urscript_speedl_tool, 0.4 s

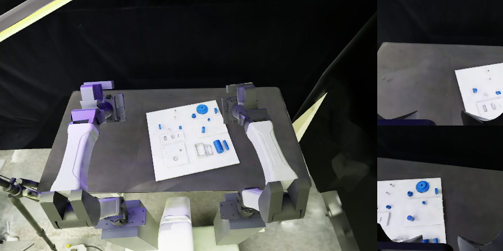R 170 731 530, -10 68 73, 99 0 14, 61. L -308 693 515, -4 66 75, 100 0 6, 73. Camera 926, -1 83 56, 100 2 0

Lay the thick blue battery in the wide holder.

speedl(in_tool([-0.222, -0.086, 0.064, 0.17, -0.21, -0.18]), a=5) # right
rq_move(81) # right
speedl(in_tool([0.000, 0.000, 0.000, 0.00, 0.00, 0.00]), a=5) # left
rq_move(3) # left
